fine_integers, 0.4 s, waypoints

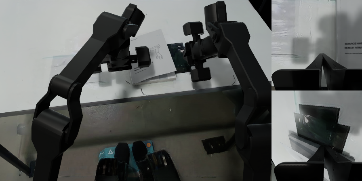R 550 -112 55, 46 32 -83, -81 -24 -54, 0. L 472 109 55, 33 8 -94, 26 -97 1, 0. Camera -13 18 622, 58 4 -81, 9 -100 2
55005,-11205,5507,-20958,14847,-2609,0,47239,10915,5493,-30310,-4029,-5266,0

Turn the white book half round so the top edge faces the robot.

55402,-10881,5136,-20648,15153,-2305,0,47473,10556,5063,-30388,-4209,-5111,0
